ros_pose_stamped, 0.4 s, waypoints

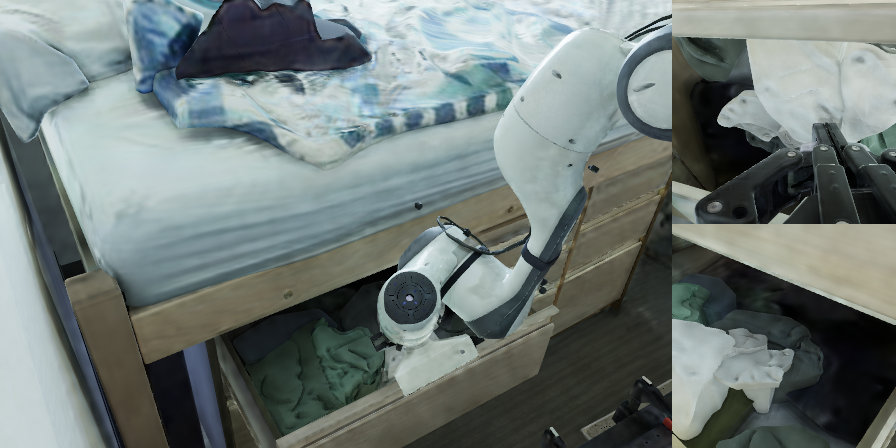R 507 149 -323, 43 -35 -83, 15 94 -32, 1. Camera -86 623 502, 70 -38 -61, -48 -88 0
pose: {position: {x: 0.5075, y: 0.1495, z: -0.3234}, orientation: {x: 0.037, y: 0.956, z: -0.175, w: 0.231}}
gripper: {position: 0.0007}

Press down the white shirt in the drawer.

pose: {position: {x: 0.5141, y: 0.1573, z: -0.3574}, orientation: {x: 0.039, y: 0.958, z: -0.166, w: 0.232}}
gripper: {position: 0.0000}
